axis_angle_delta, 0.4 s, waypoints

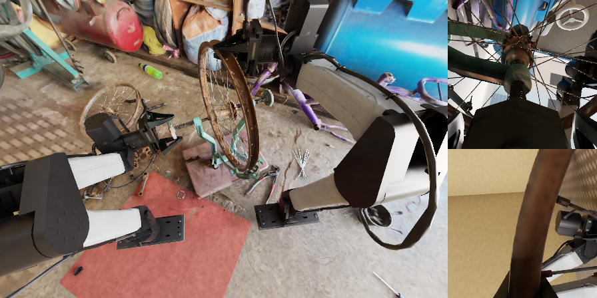R 327 -38 591, 6 100 0, -3 1 -100, 15. L 270 117 391, 28 -96 -1, 25 6 97, 85. Camera -60 -3 790, 51 -6 -86, -12 -99 0

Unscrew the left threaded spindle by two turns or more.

right position: 0.0 0.0 0.1; rotation: 0.18 -0.87 -0.45 0.1; gripper: 0.0
left position: 0.1 0.2 -0.3; rotation: 0.28 -0.96 0.00 55.9; gripper: 8.6
